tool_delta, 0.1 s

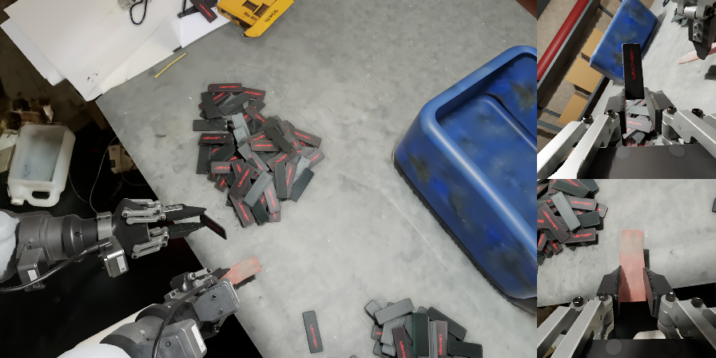R -66 705 100, 35 82 46, 43 30 -85, 26. L -108 657 187, 97 14 21, 2 78 -62, 20. Camera 763, 0 93 36, 100 0 0

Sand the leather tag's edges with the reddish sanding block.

R507487484513490510474 L500500500500500500480
